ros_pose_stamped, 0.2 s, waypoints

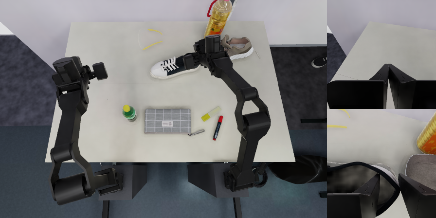R 580 -136 108, 69 15 -71, 29 -95 8, 21. L 449 366 215, 80 21 -56, 25 -97 0, 0. Camera 63 54 866, 30 -2 -95, -2 -100 1
right_pose: {position: {x: 0.5798, y: -0.1356, z: 0.1078}, orientation: {x: -0.911, y: -0.149, z: -0.383, w: 0.021}}
right_gripper: {position: 0.0213}
left_pose: {position: {x: 0.4487, y: 0.3655, z: 0.2150}, orientation: {x: -0.876, y: -0.110, z: -0.466, w: 0.061}}
left_gripper: {position: 0.0000}

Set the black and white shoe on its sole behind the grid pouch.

right_pose: {position: {x: 0.5803, y: -0.1316, z: 0.1035}, orientation: {x: -0.912, y: -0.151, z: -0.381, w: 0.027}}
right_gripper: {position: 0.0434}
left_pose: {position: {x: 0.4490, y: 0.3651, z: 0.2150}, orientation: {x: -0.877, y: -0.107, z: -0.465, w: 0.060}}
